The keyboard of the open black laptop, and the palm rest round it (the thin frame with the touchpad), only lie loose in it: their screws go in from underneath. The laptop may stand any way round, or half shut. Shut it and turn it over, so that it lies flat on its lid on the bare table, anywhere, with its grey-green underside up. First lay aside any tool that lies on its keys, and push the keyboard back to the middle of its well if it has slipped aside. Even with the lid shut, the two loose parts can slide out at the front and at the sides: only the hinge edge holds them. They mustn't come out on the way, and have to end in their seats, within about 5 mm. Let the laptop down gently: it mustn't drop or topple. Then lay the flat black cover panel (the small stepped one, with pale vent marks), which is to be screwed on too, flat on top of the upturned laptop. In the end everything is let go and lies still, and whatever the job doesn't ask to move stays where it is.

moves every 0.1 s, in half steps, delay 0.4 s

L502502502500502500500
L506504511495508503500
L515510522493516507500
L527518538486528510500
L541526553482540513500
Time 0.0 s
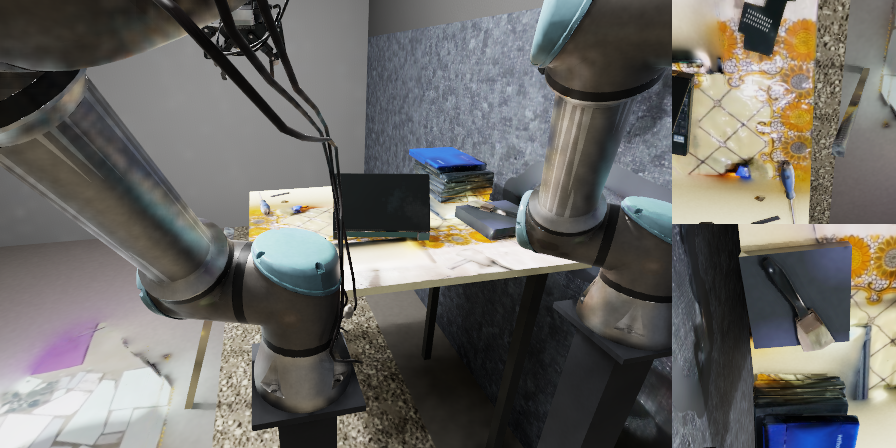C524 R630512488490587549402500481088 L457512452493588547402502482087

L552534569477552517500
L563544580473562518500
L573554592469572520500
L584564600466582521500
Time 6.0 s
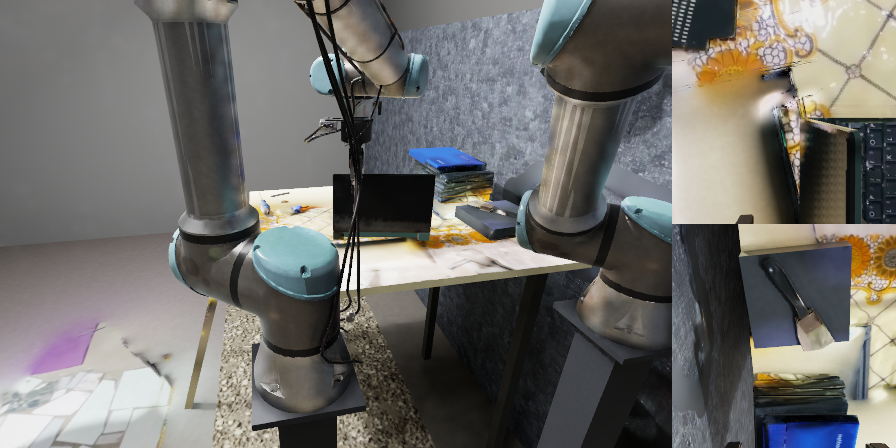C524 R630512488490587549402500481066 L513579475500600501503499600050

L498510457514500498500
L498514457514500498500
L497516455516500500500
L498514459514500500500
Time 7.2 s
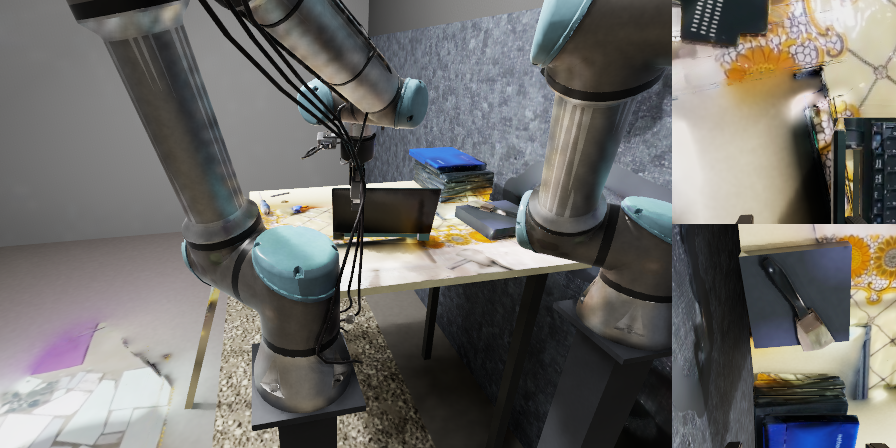C524 R630512488490587549402500481066 L513583460500598521503479598050

L497526465512500498500
L497528465512500500500
L497530463512500500500
L497528467512500500500
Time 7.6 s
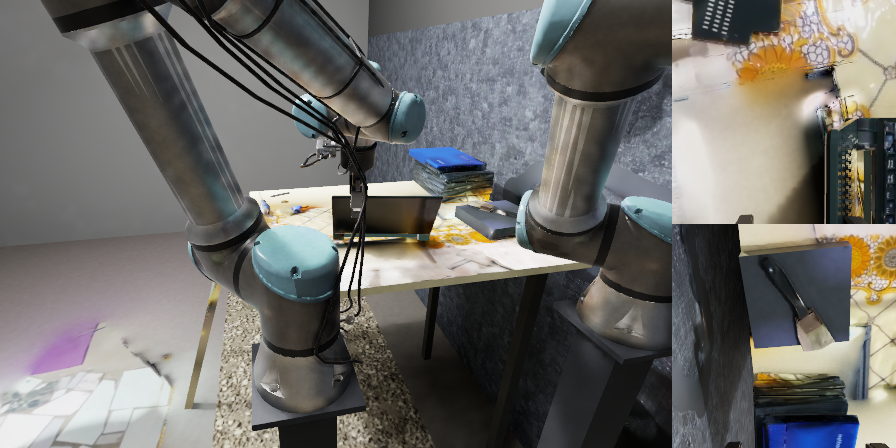C524 R630512488490587549402500481066 L513585456500597526503474597050

L497528467512500500500
L497530467512500500500
L497530467512500500500
L497530469510500500500
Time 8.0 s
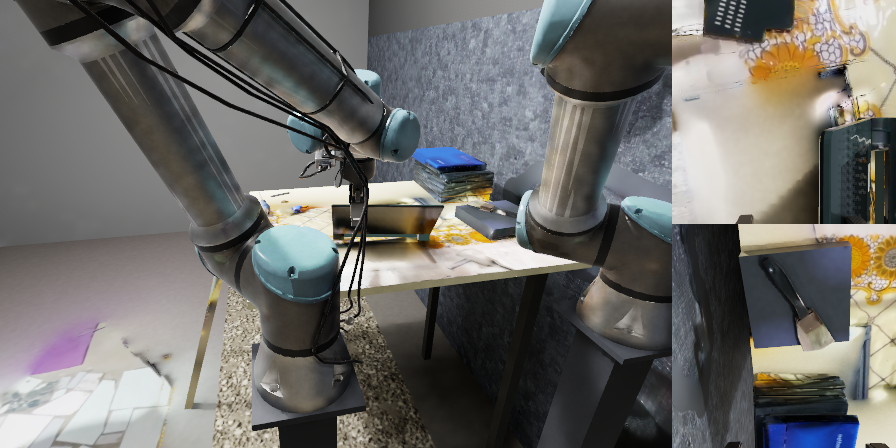C524 R630512488490587549402500481066 L513588452501595531503469595050

L498530471510500500500
L498528473508500499500
L498526475508498499500
L497524479506498499500
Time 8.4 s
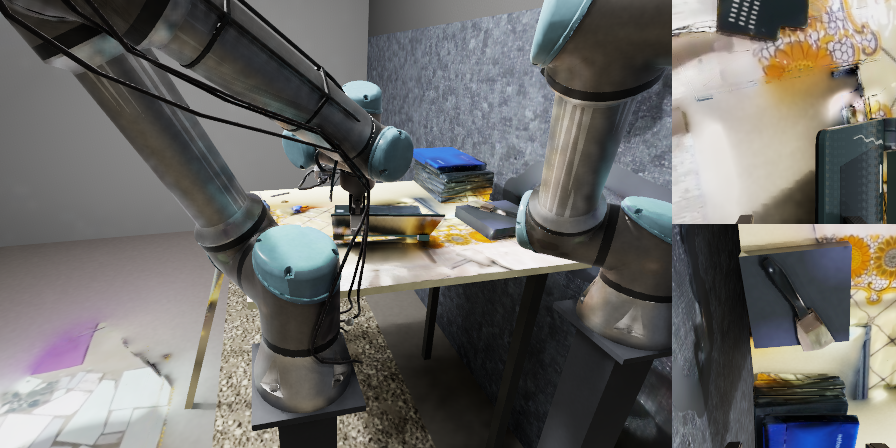C524 R630512488490587549402500481066 L512591449501593536503464593050

L497522481506498499500
L496522483506500501500
L498518486
L498518488504500501500
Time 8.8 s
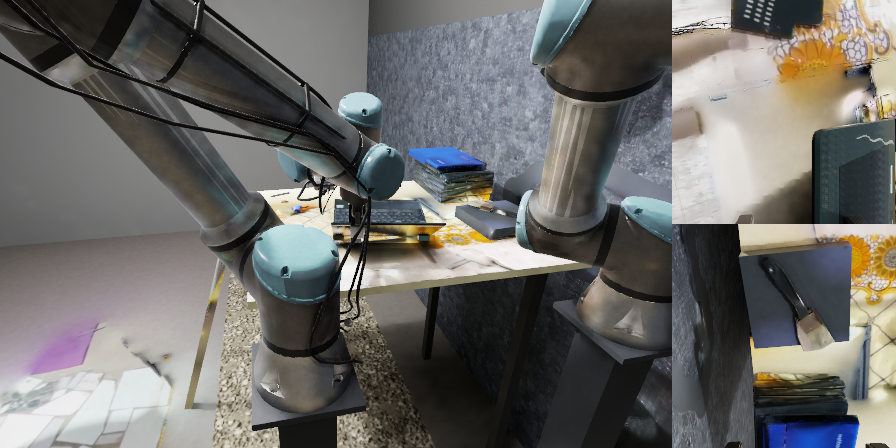C524 R630512488490587549402500481066 L512595445501592540503460592050

L498516488
L498516490504500499500
L498514490
L497514491
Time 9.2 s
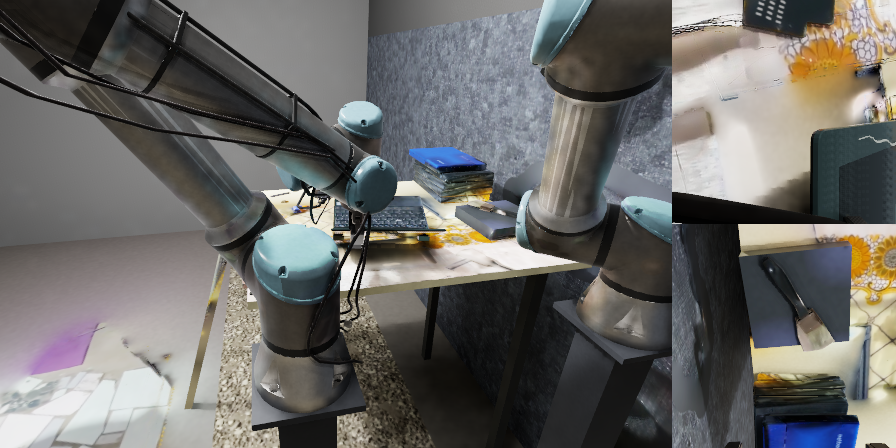C524 R630512488490587549402500481066 L512597444501591542502458591050

L497512491504500501500
L497512493
L499510494
L499510494
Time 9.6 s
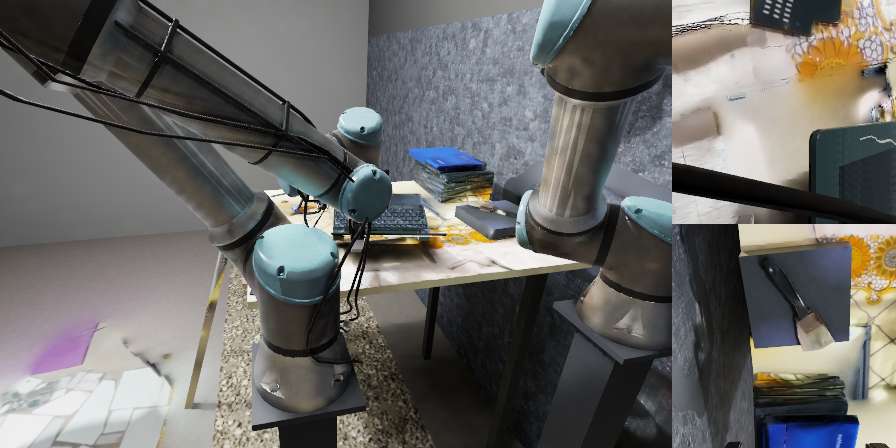C524 R630512488490587549402500481066 L512599442501590544502456590050

L499510494
L497510493502500500500
L497510493
L497510493
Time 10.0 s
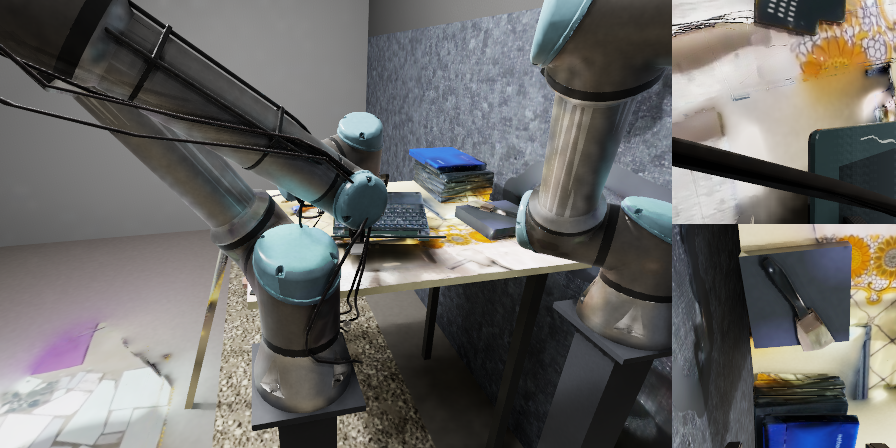C524 R630512488490587549402500481066 L512600442501589545503455589050

L497510493
L497508493502500500500
L499508494
L499508494
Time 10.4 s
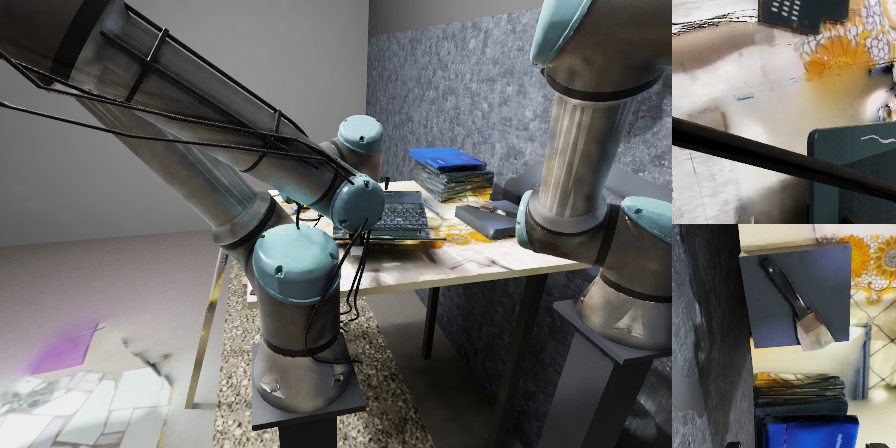C524 R630512488490587549402500481066 L512601441501589546503454589050

L499508496
L499506496
L496504497
L498504498
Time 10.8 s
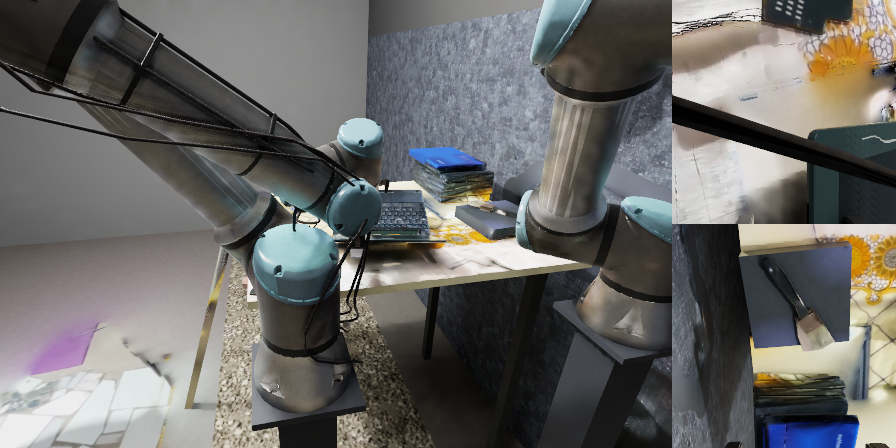C524 R630512488490587549402500481066 L512601441501589546503454589050

L498502498
L498502500
hold
hold
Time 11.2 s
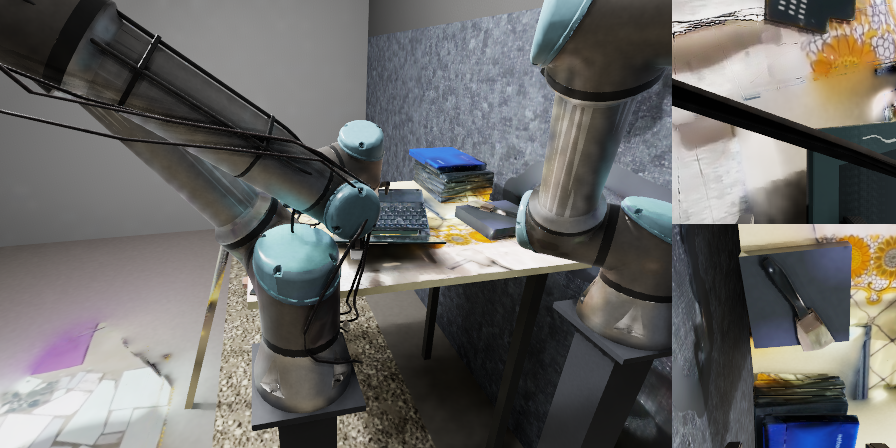C524 R630512488490587549402500481066 L512602440501589546503454588050

hold
R500498502
R497496510496494501500
R491492521494488501500
R484486536488482502500
R478484551483474504500
R469482568477466505500
R461486587473458506500
R448492603467450507500
R433502619464444509500
R417518633460438508500
